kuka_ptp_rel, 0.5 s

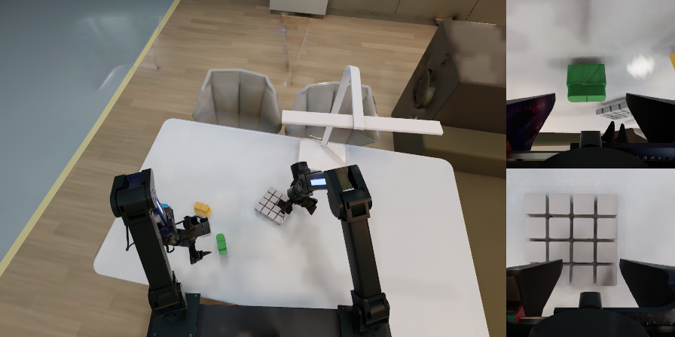R joints 18 143 87 -15 -11 140, 447 -60 56, 19 30 -93, 86 -51 1, 66. L joints 18 125 33 4 41 93, 248 228 77, 22 -61 -76, 95 31 3, 84. Camera -121 33 1109, 56 4 -83, 6 -100 0

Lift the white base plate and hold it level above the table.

R: PTP_REL {A1 0.07, A2 -0.02, A3 -0.02, A4 -0.01, A5 0.17, A6 0.29}
R: GRIP(65.5)
L: PTP_REL {A1 -0.10, A2 -0.12, A3 -0.17, A4 0.27, A5 -0.24, A6 -0.04}
